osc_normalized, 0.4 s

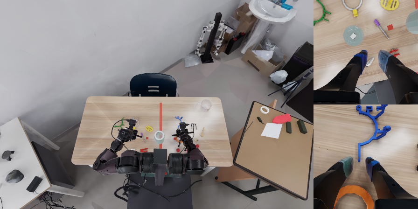R 367 -154 22, 75 15 -65, 19 -98 -1, 19. L 260 194 184, 40 -11 -91, -27 -96 0, 17. Camera -195 22 1337, 51 1 -86, 2 -100 0

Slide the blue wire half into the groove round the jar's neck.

[0.042, 0.008, -0.038, 0.000, 0.000, 0.000, 0.60, 0.000, 0.000, 0.000, 0.000, 0.000, 0.000, 0.60]
